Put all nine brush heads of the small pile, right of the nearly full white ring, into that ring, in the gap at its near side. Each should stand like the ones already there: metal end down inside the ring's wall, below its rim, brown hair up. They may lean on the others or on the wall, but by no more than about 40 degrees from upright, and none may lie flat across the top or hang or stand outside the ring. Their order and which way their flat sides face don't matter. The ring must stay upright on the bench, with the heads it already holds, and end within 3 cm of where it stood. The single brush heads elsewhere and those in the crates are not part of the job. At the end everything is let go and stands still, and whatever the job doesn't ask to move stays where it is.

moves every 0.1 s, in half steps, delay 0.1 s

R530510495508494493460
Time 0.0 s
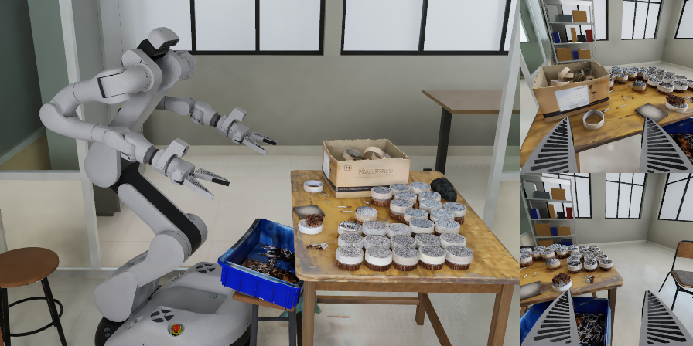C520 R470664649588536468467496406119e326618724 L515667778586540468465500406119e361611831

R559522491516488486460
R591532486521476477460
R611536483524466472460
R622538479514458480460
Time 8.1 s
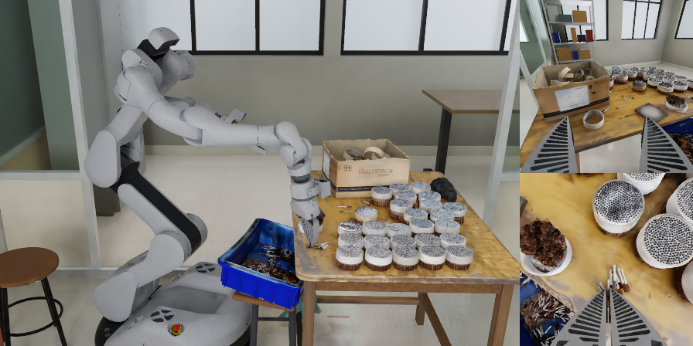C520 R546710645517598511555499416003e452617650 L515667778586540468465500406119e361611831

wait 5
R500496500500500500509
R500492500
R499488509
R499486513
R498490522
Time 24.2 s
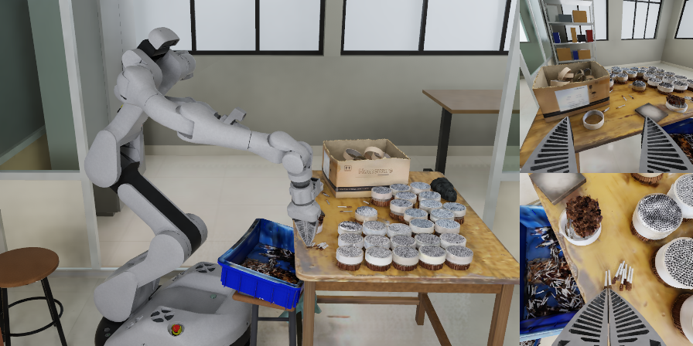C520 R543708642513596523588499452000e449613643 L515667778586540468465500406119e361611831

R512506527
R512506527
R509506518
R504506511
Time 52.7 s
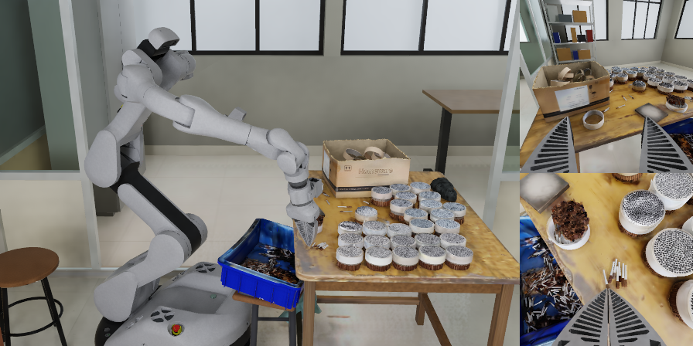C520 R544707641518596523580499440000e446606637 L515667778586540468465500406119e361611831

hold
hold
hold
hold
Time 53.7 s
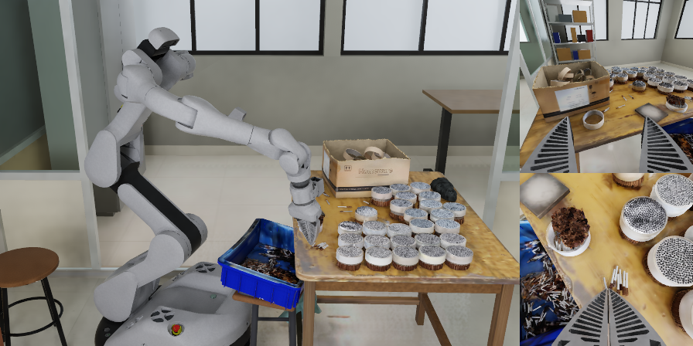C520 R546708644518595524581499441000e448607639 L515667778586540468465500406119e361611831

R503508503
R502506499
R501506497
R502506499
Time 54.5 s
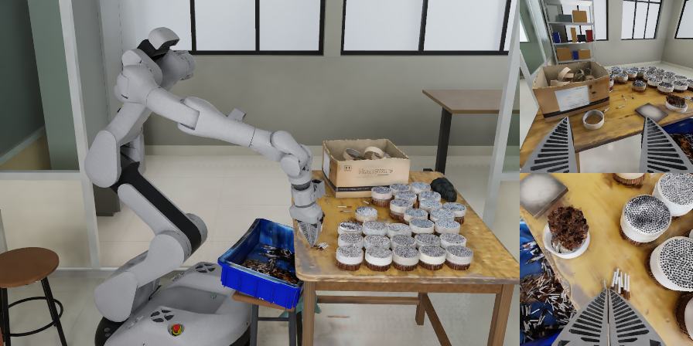C520 R547710645519595523580499440000e448608640 L515667778586540468465500406119e361611831

R486502480498516501500
R478502476498518501500
R475502477498520501500
R473502480499520503500
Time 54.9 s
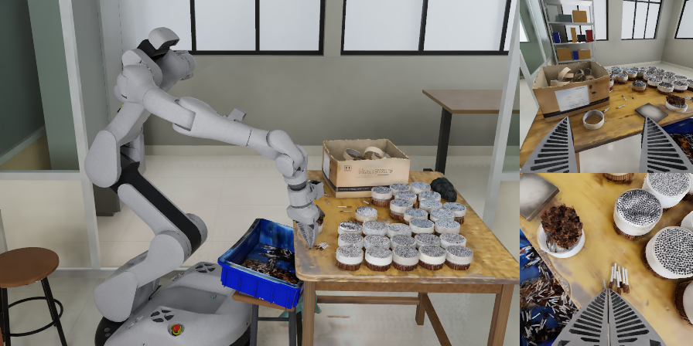C520 R544710642522595521572499431000e445608636 L515667778586540468465500406119e361611831

R472502481499518503500
R481500488498510501500
R489500493
R497494497
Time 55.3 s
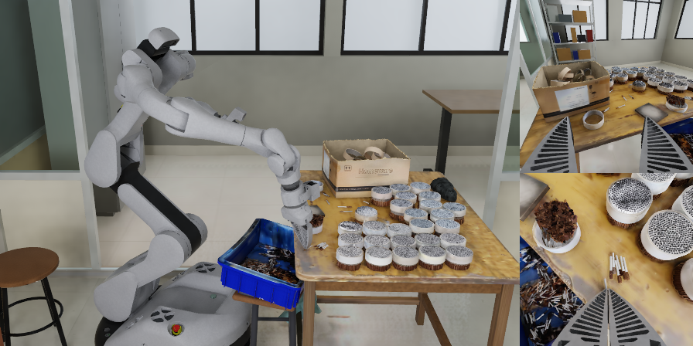C520 R541710640523596519567499426000e441607633 L515667778586540468465500406119e361611831

R499488498
R492484490493500509515
R483482483487498516515
R485490476481496518512
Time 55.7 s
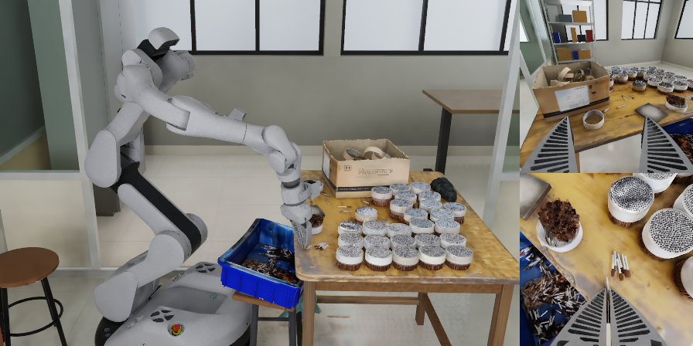C520 R539708640517597515567500426012e444605635 L515667778586540468465500406119e361611831

R487496477483496517500
R494496485489496510500
R501496491494498502500
R501498491
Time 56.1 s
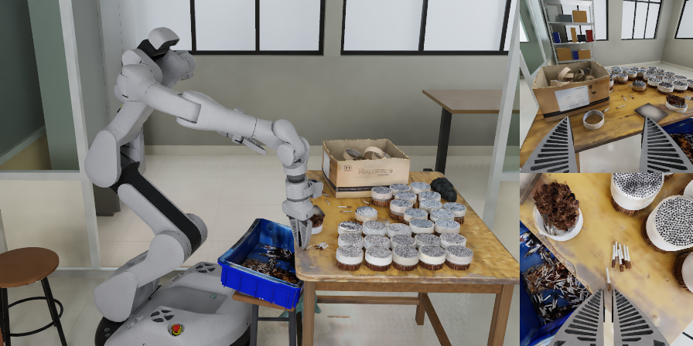C520 R537708638509599509569500428013e449603639 L515667778586540468465500406119e361611831

R499498492
R497498492
R497498492
R500500494
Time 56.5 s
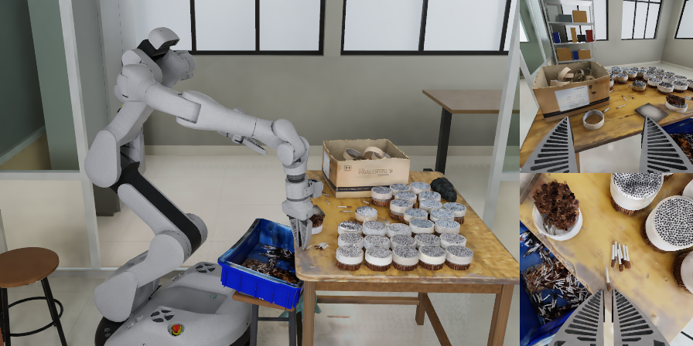C520 R537708637510599509569500428013e449603638 L515667778586540468465500406119e361611831

R500500496
R499500496
R499500496
hold
hold
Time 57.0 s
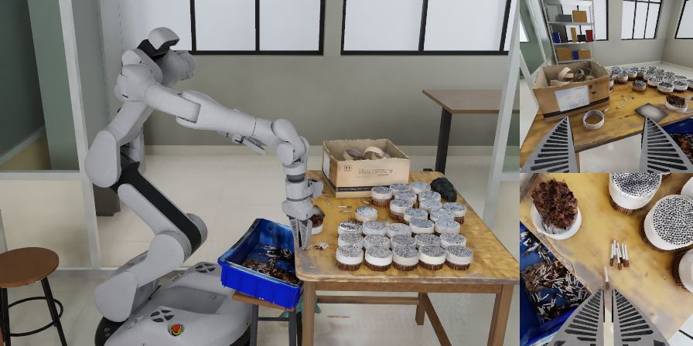C520 R537707637510599508569499428013e449603638 L515667778586540468465500406119e361611831

hold
R500500500500488500500
R502502499500474500500
R513502512502480499500
R521502522502494499500
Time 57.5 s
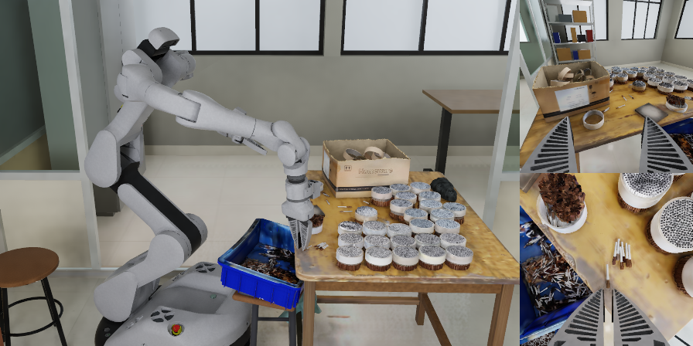C520 R537708637509599509576499436013e449603639 L515667778586540468465500406119e361611831

R520506525
R515510522
R509508518
R504508511
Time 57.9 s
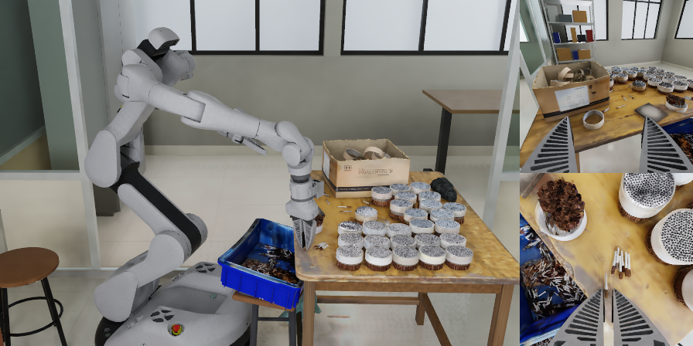C520 R540709639508599508576499436013e452604642 L515667778586540468465500406119e361611831

R503508508
R502508506
R502506506
R504504505
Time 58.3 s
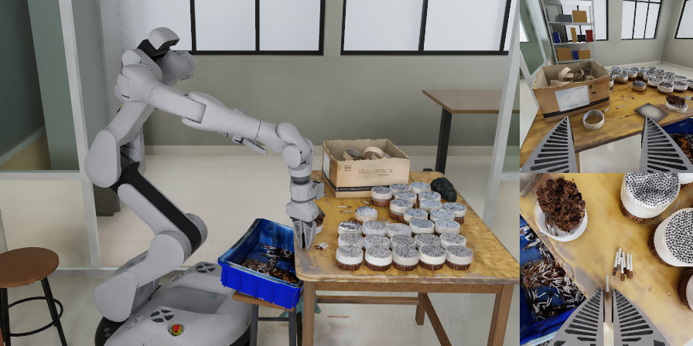C520 R540710640508599509576499436013e452605643 L515667778586540468465500406119e361611831

R504502505
R502502506
R502502506
R503502508
R502502506
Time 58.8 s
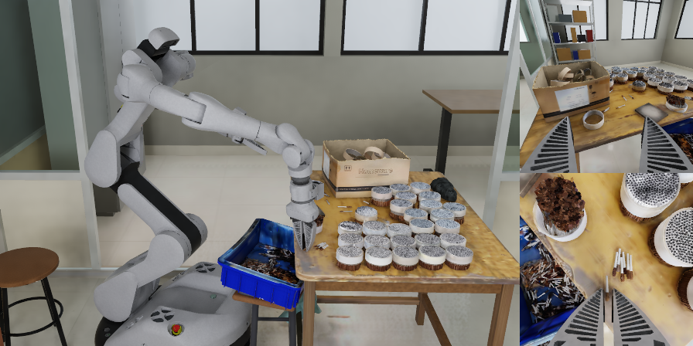C520 R540711640508599509576499436013e452605643 L515667778586540468465500406119e361611831

hold
hold
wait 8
R501502504500498500486
R501502504500498500486
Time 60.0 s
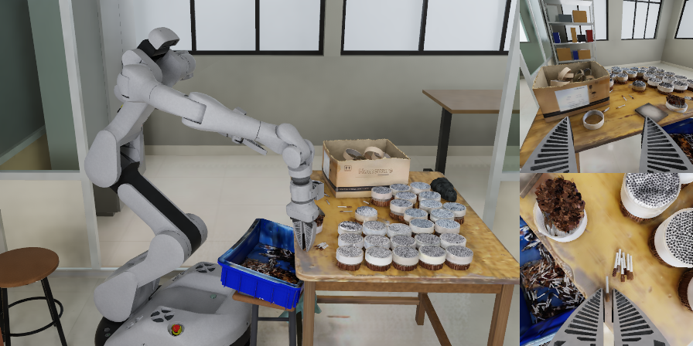C520 R540711640508599509577499436008e452605643 L515667778586540468465500406119e361611831

hold
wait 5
R499496498
R499492498
R499482498491494499497
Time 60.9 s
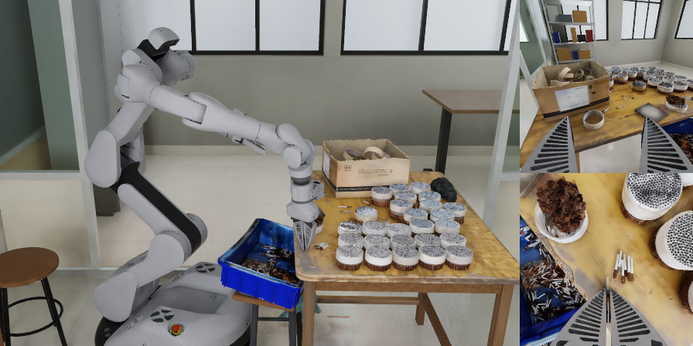C520 R540711640508599509577499436003e452605643 L515667778586540468465500406119e361611831

R503474497484486497497
R508466497478480498497
R509464497474476499497
R510460505473474497497
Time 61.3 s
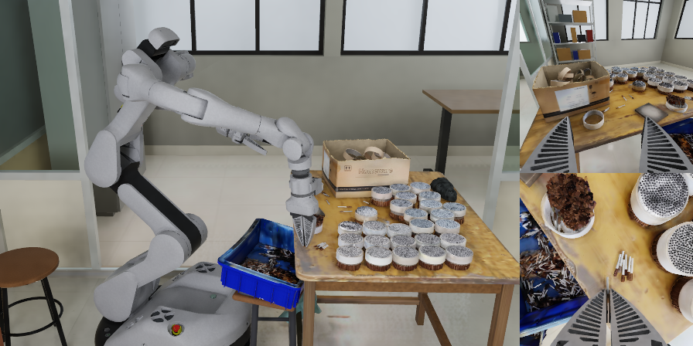C520 R540707640508600498584492446003e452601641 L515667778586540468465500406119e361611831

R512458509473474497497
R509456512471472498497
R510456516470470498497
R510452526467464497497
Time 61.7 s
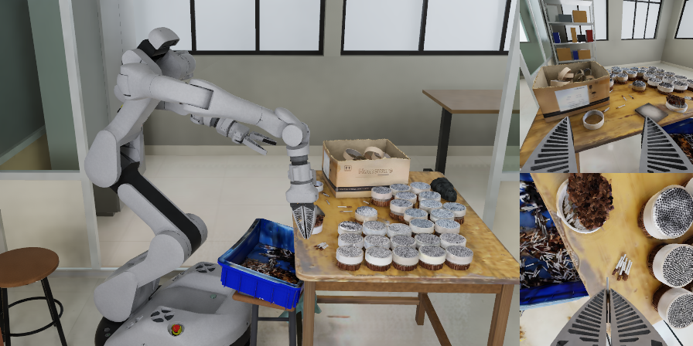C520 R542699642511597478593482468003e455593642 L515667778586540468465500406119e361611831

R510448533463460497497
R509446552456450497497
R507446566451442499497
R504452581451438499497
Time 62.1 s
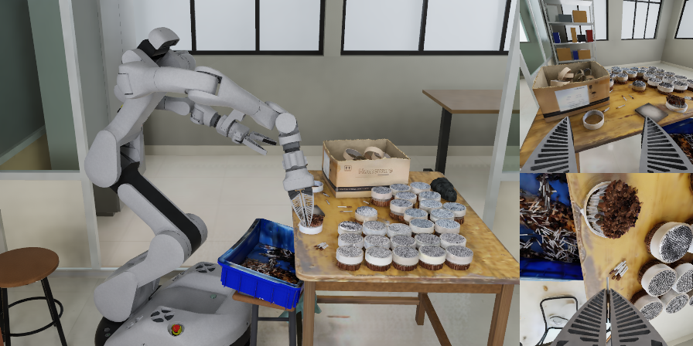C520 R542690651523587456597478508003e459584648 L515667778586540468465500406119e361611831

R502458587450436497497e539458571
R498470586454440498497e534468575
R490482583459444498497
R494490566467454497497
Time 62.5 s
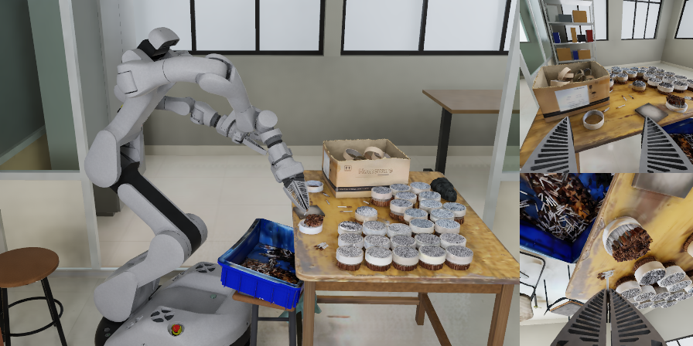C520 R542685665543572445587485548003e465578659 L515667778586540468465500406119e361611831

R495496555473462497497
R499502539480472497497
R499506532484476497497
R500510523487478499497
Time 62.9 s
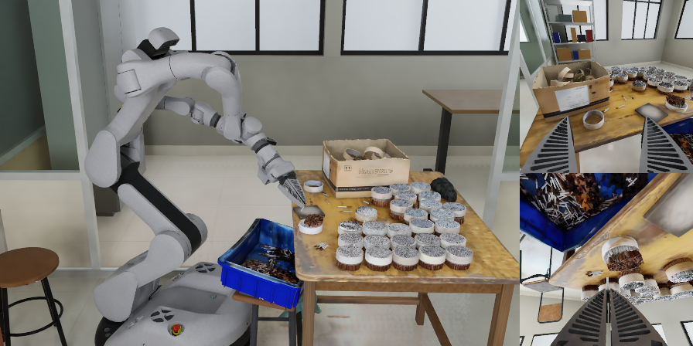C520 R541685675557561446572494569003e469576671 L515667778586540468465500406119e361611831

R496516518487480500497
R499516513489482498497
R500514513490484497497e502522506
R500516511491484499497e500522500
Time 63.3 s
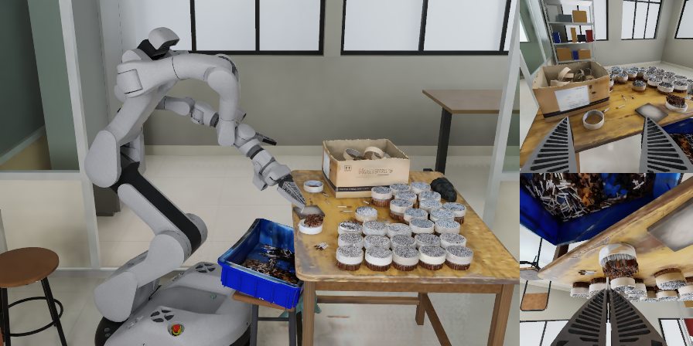C520 R542688679565556449561500579003e470578676 L515667778586540468465500406119e361611831

R494520500492488501497
R495516504491488499497
R498512507491486499497
R501512508491486499497e499518498
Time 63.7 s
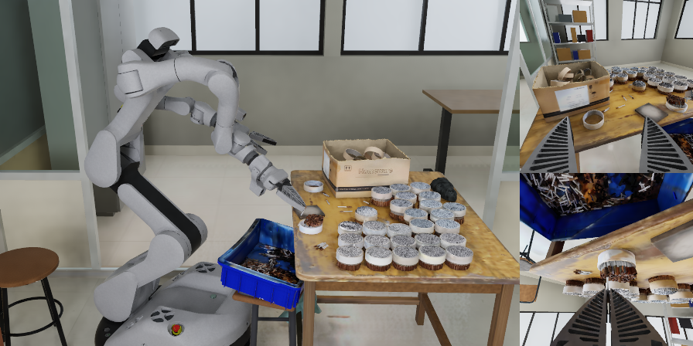C520 R541691680570552452554505584003e470581677 L515667778586540468465500406119e361611831

R500512506493486498497e500522494
R496516495493488498497
R497512499493488498497
R498512507493488498497
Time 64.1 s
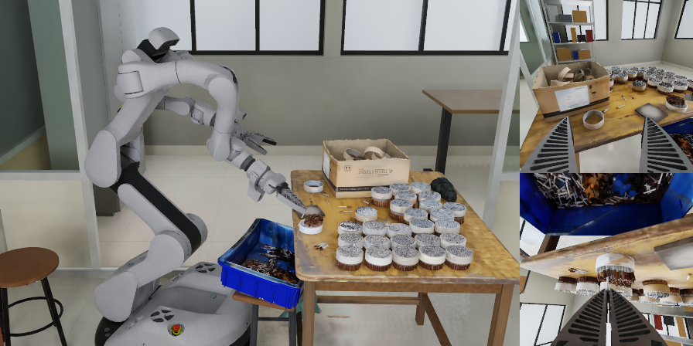C520 R542693681575549456545509589003e470584677 L515667778586540468465500406119e361611831

R500512506493488498497e499520496
R502510506495488498497e498520488
R497512492493492498497
R498508494
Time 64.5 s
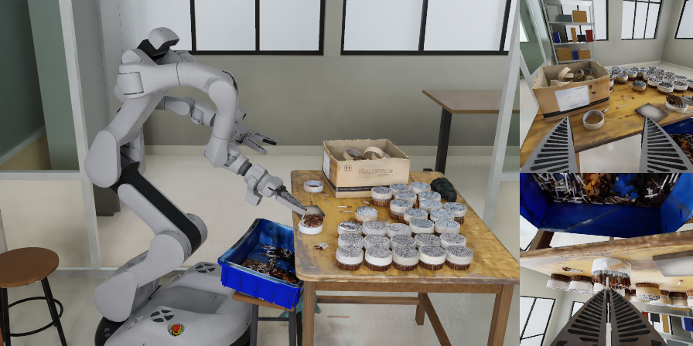C520 R542696682580546461538513592003e470587677 L515667778586540468465500406119e361611831

Re498506494
hold
R500500494
hold
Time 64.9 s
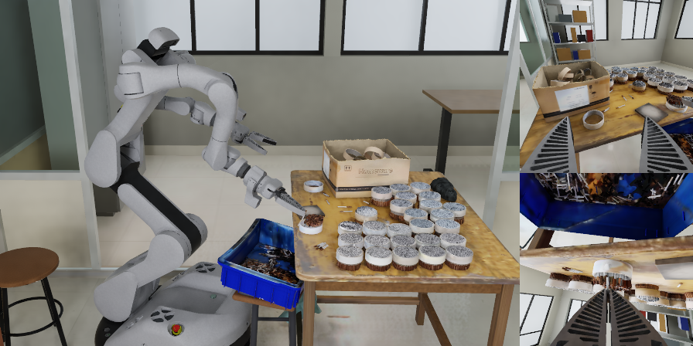C520 R541696682581545461536514592003e470589677 L515667778586540468465500406119e361611831

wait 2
R502506499500500500509
R502512499
R499522498
R497526497e493530481
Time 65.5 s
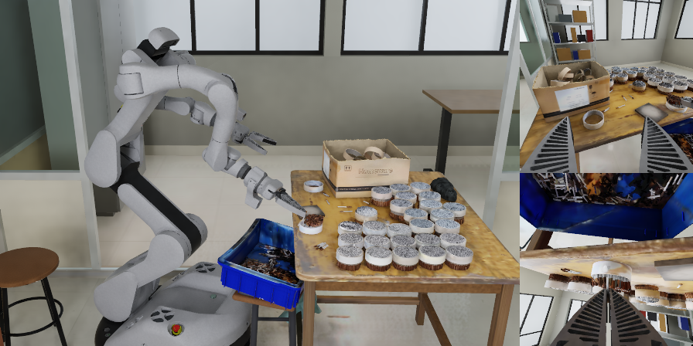C520 R542698682581545461536514592003e469591676 L515667778586540468465500406119e361611831

R495524498e492528479
R491522493
R496512500
R497506499
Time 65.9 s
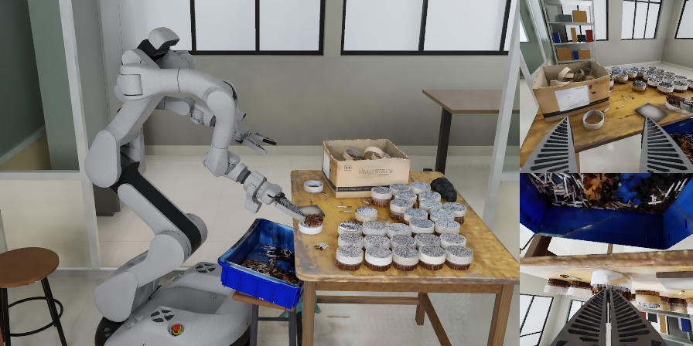C520 R541702682580545461537514592003e469595674 L515667778586540468465500406119e361611831

R499502498500500500514e497506486
R499500498500500500506e497506486
R499500496
hold
